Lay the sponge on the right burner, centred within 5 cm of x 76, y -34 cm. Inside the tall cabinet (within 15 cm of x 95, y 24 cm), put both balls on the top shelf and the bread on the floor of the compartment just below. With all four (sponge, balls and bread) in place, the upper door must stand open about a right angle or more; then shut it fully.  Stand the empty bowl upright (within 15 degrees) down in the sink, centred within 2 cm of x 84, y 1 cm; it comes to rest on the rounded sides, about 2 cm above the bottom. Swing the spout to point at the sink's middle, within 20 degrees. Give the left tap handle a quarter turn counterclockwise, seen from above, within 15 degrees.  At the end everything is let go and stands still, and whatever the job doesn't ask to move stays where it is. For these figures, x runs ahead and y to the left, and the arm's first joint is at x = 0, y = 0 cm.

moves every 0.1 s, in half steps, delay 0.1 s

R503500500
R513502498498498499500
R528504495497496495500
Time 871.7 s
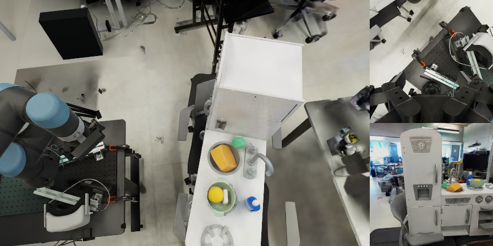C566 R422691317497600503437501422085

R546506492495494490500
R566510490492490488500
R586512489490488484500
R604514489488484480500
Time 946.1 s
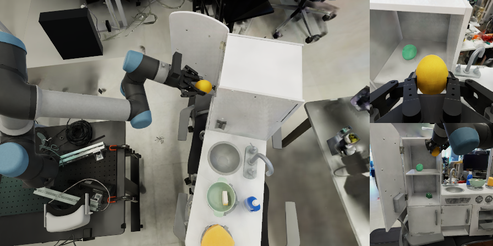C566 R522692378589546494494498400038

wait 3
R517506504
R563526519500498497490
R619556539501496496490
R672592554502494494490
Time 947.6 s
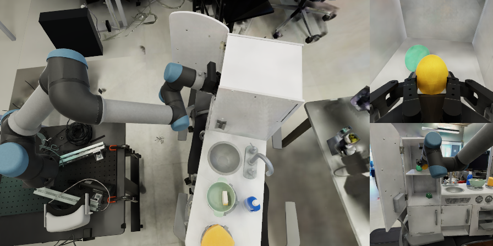C566 R556714388590543498498500400038

R504502501
hold
hold
hold
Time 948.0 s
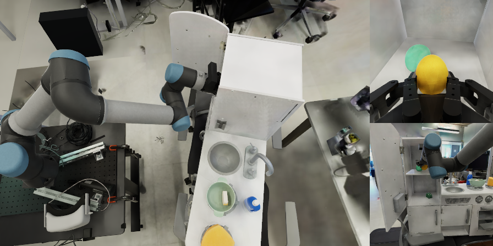C566 R557715389591542499498501400038

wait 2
R498508499
R497516500
R498520499
R497522500
R497520500499500502534
R497514500499500502534
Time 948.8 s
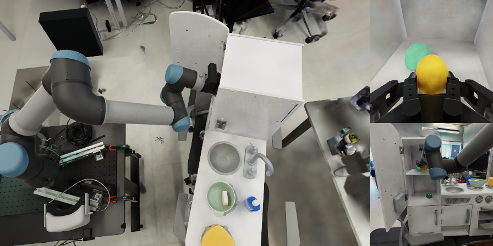C566 R557716389591542499498501400038

R497512500499500502534
R497508500499500502534
R497508500499500502529
R499506502500500500513
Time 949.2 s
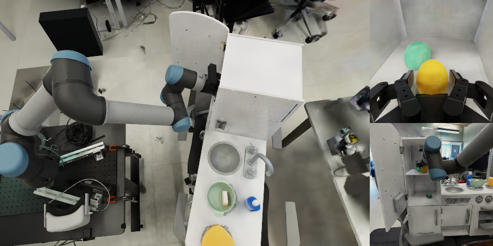C566 R557717388591542499498500400072

R499506502
hold
hold
hold
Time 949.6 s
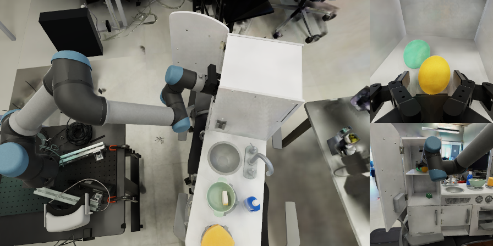C566 R557718388591542498498500400072

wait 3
R474480499
R450464500
R415440501
R388418502
R371404498497496500500
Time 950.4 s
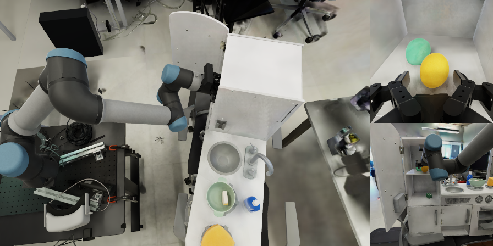C566 R552715389590543499498500400072

R362396493494492500500
R376404479486480504482
R395412466479468506482
R413420455472460508467
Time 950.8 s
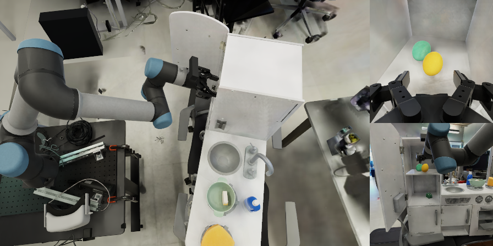C566 R536705388590544501502498400072

R426426445469454508467
R437430438468452510471
R445432435467450511475
R451434432465450510489
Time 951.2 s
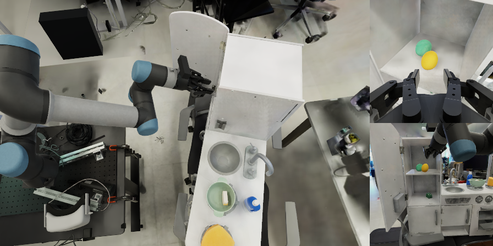C566 R527697382587548511520486403040

R457434430464450511490
R466436426464450511500
R473436424464450511500
R484440429464454511500
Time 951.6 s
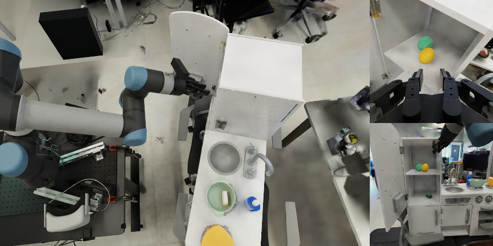C566 R522689373580556522543473414029

R492444433465456510500
R497456451474468506500
R500466466483478504500
R501474480492488501500
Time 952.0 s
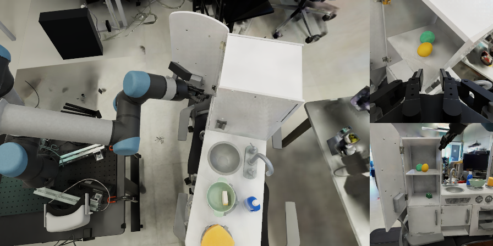C566 R521685367574562527557465426029

R500480487496494499500
R501482493
R500484494
R501486496
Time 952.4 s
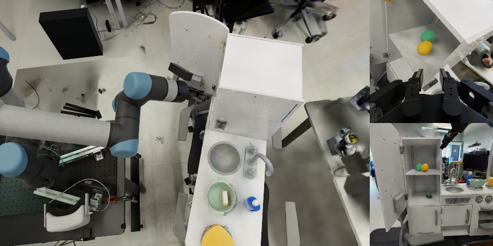C566 R521684365572563528560464429029

R500490497
R500494500
hold
hold
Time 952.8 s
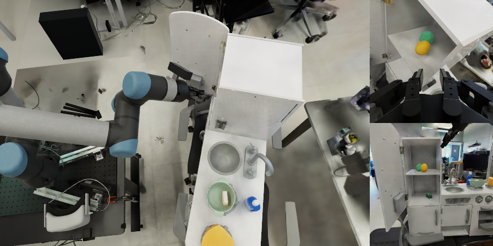C566 R521682365572563528560463429029

hold
hold
R504506495499500502500
R517518480492498504500
R532534456484496507500
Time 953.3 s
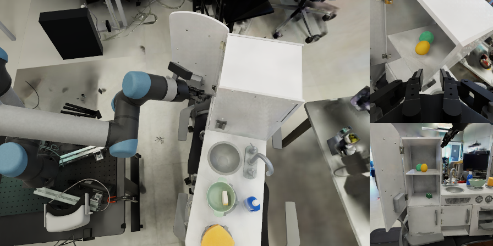C566 R521682365573563528560463429029

R552556426474492512500
R571580392464488517500
R582602360455484522500
R590620332448480527500
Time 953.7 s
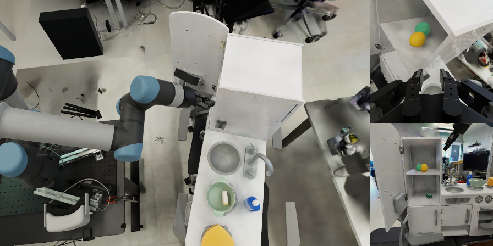C566 R526687357569568524563458434029

R590636308446474533500
R582648289445470537500
R560618333457474532500
R550624324459472533500
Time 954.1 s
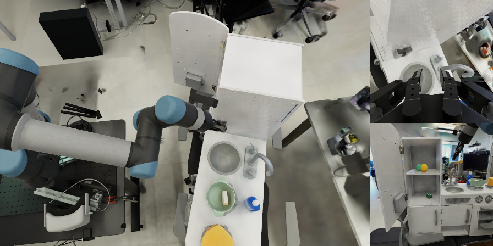C566 R538703333557581512575454453029

R539628318460468537500
R531638303462462541500
R520642294464458545500
R509640298468458544500
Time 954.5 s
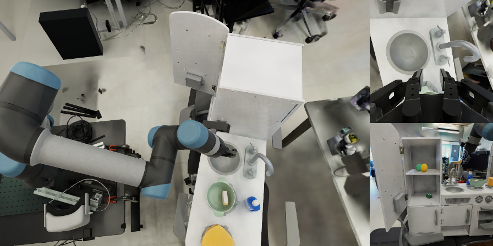C566 R542715314546589506585458469029

R499630313474458543500
R492616336480462538500
R489596365486468532500
R488572400491476523500
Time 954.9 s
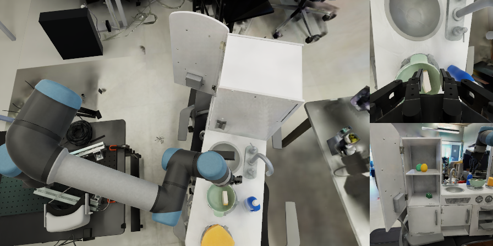C566 R543730292529596501595471488029

R489550436494486516500
R493534462497492510500
R496522480499496507500
R496516489
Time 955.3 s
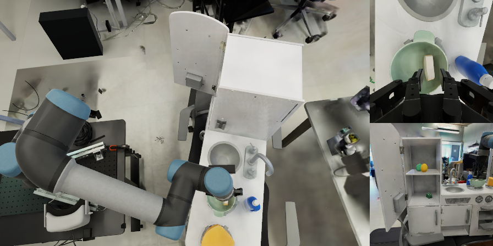C566 R542736282522598499597478497029

R497514495
R498512496
R498510499
R498508499
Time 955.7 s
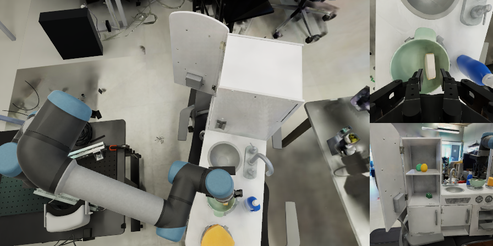C566 R542737282521598500598479497029

R500504500
hold
hold
hold
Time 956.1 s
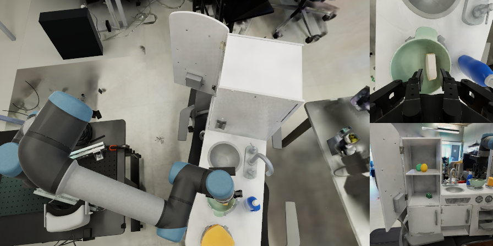C566 R542738281520598500598480497029

hold
R503510500
R504522501500498497500
R507532501
R507540501
R507546501501498496500
R507548501
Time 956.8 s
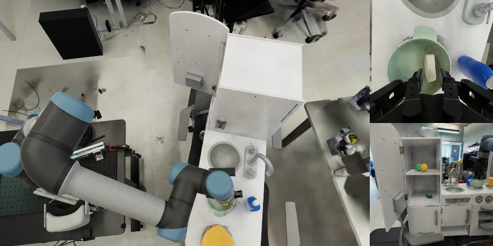C566 R543741281521598500598479498029

R506548502
R506548502
R504542501
R504536501
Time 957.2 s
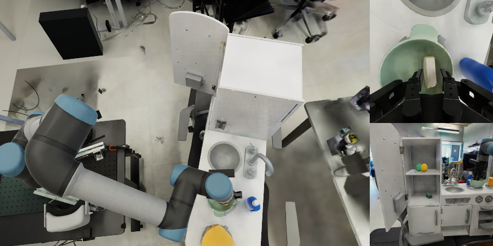C566 R544746281523597500597477498029

R502526501
R500516503
R499508502
R497500503
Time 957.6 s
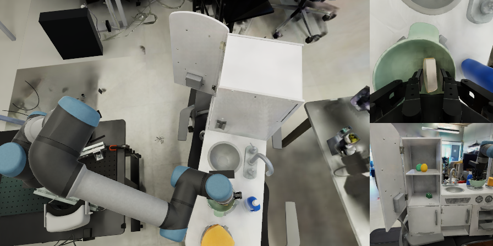C566 R545749281523597500597477498029

R497500503500500500471
R497500503500500500471
R497500503500500500471
hold
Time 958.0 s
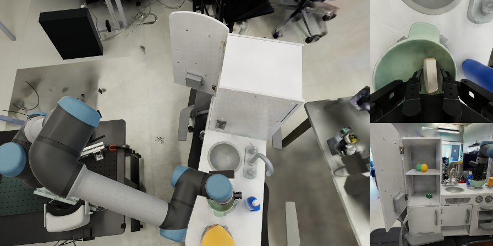C566 R544749281523597500597477498022

R499498502500500500485
R499498502498500499485
R499496502498500499485
hold
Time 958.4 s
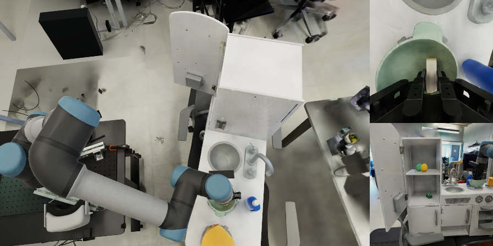C566 R544749281523597500597477498016

hold
hold
hold
R501472498
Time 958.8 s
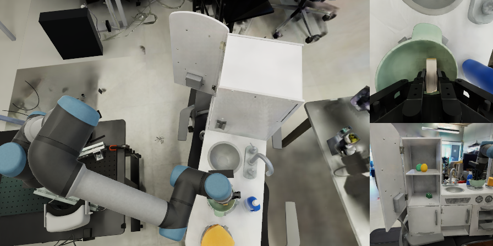C566 R544749282523597500597477498016

R501446498
R501418498
R503396500
R503412500
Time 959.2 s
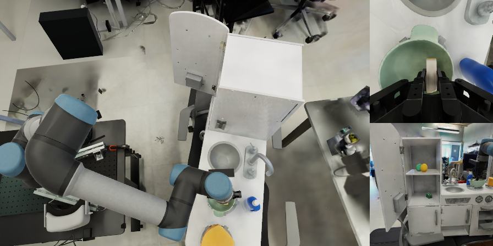C566 R544743282523597500597477498016

R503436500
R501460498
R501478498
R501490498
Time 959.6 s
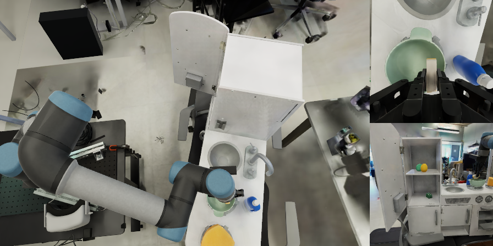C566 R544735282523597500597477498016

hold
R501504498
R501506498
R501506498
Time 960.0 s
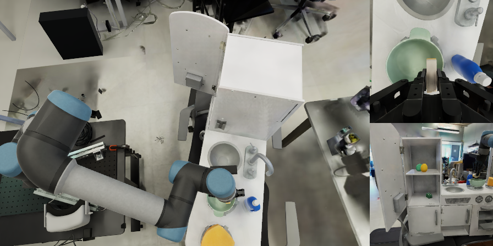C566 R544734282523597499597477498016

R501506498
R501506498
R500506500
R500508500
R500506500
R498506499
R498504499
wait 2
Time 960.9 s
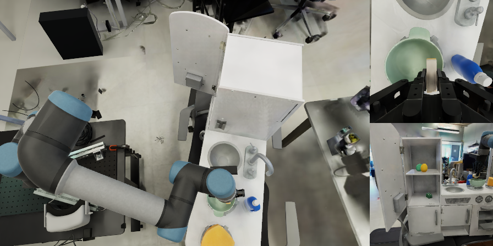C566 R544735281523597500597477498016

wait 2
R498500512
R495496543494498498490
R488492592488494492490
R478484649480492486490
R460472705474490478490
R435462752471490470490
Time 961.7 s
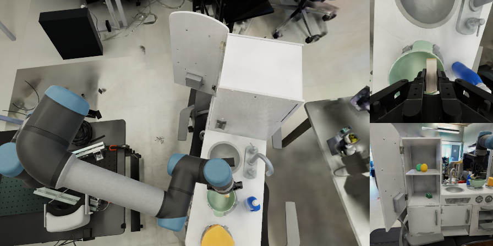C566 R543735290525597496597475501016

R442464708477492475490
R416456728476492466490
R386448745477490462490
R402456695483492467490
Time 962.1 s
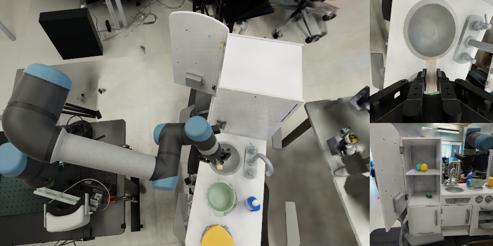C566 R536732317536592487593465508016

R370448715483492462490
R339440717485492456490
R365450671490494463490
R335442675491494458490
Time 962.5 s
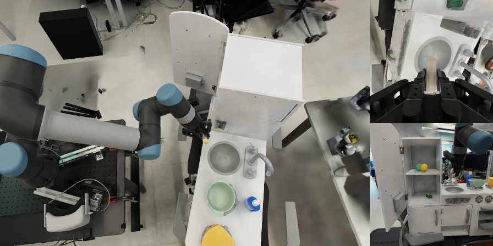C566 R521727343550585482587452515016

R316440664495494456490
R351450625499496465490
R338448617500496463490
R342450599503496466490
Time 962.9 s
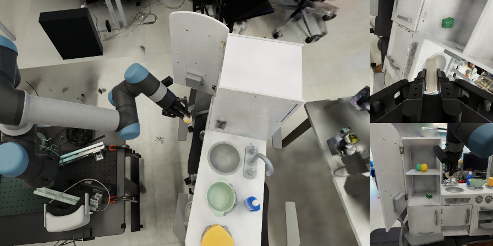C566 R502721363563575480577439519016

R349452584504496467490
R375460564505498473490
R413470541504498480490
R445478524503500487490
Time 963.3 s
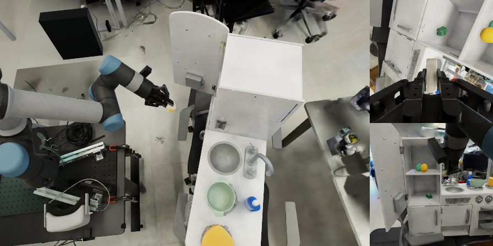C566 R483716374573566482568429519016

R471486512502500494490
R485488505
R492490504
R496492502
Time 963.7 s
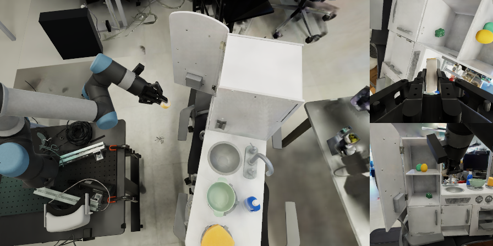C566 R480715375575564483566427519016

R497494503
R499496502
hold
hold
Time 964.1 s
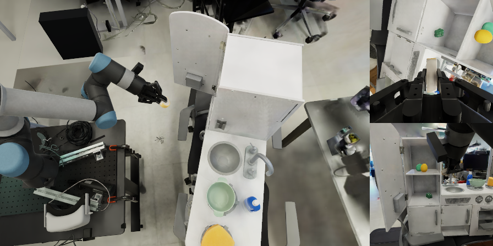C566 R480714375575564483566427518016

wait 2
R510504503
R537512515503498500490
R578528532507496498490
R626548552511494496490
R673574568514490496490
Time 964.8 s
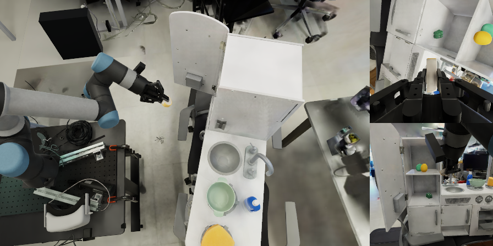C566 R483715377575564484566427518016

R709602581518488494490
R671588564514490496490
R687612564517490496490
R697636562518488494490
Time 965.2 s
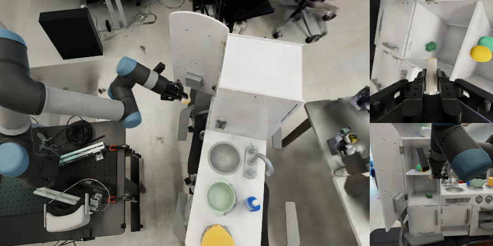C566 R504725386577563492564425516016

R659614548515490495490
R669640549518490494490
R670662545518488494490
R672684541519488493490
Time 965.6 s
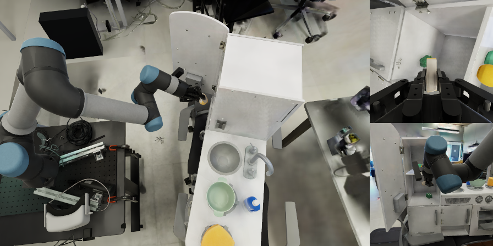C566 R525739393579562499561422513016

R633652529515490495490
R620656523514490493490
R601648517512490495490
R586638513511490493490
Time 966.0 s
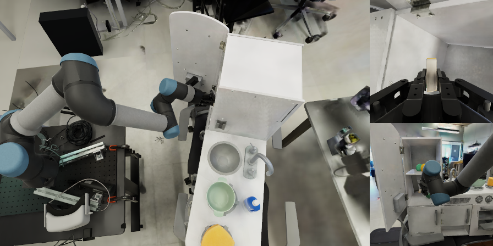C566 R543758397580560507559420510016

R567614507508492496490
R544580504505494497490
R526550501
R513530498
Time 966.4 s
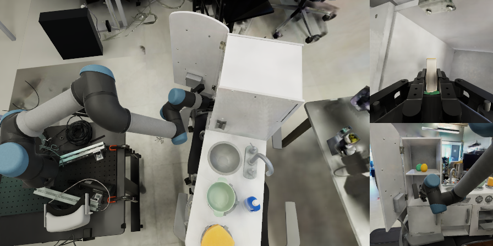C566 R552772399581558512557418509016

R507518498
R504512495
R503508497
R503504497
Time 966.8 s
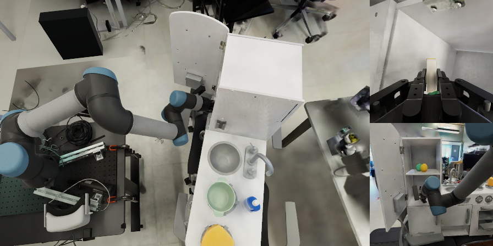C566 R552774399581558513557418509016

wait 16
R499510502
R499520502
R500524500
R500528500
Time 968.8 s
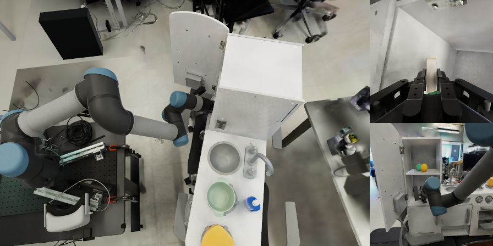C566 R553774399581557513557418509016

R500524500500500500517
R500518500500500500517
R500514500500500500517
R500512500500500500517
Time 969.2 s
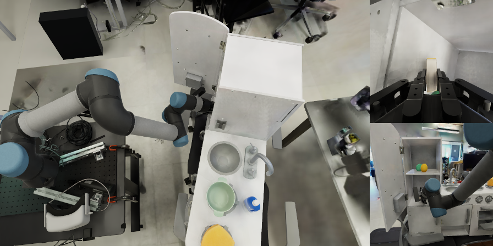C566 R553776399581557513557418509019

R500510500500500500509
R500508500
hold
hold
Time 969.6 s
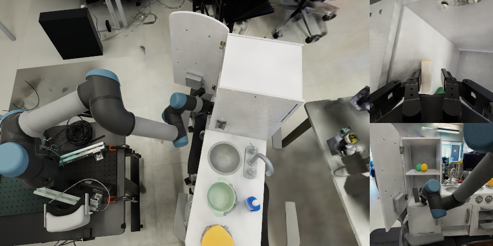C566 R553778399581557513557418509032

hold
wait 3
R473476495
R444456492
R412432496507508498500
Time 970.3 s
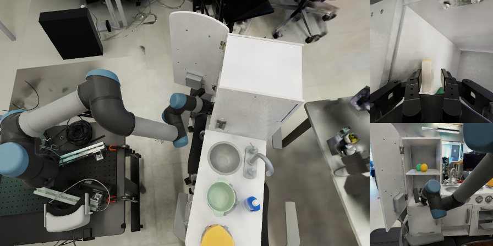C566 R552778398581558513557418509032

R387412503514516496500
R385406518525528495500
R388408530532538493500
R394412541538546493493
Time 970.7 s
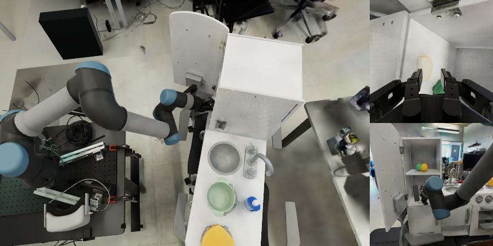C566 R540769399582556511556417502032

R400414546542550491493
R403416549545552491490
R405418550545552491490
R405418550545552491493
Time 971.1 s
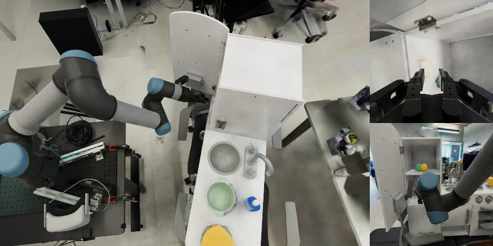C566 R528760404585553503552418477025

R406418552545552491494
R405420553545552491494
R405420553543552489494
R403420552543552489494
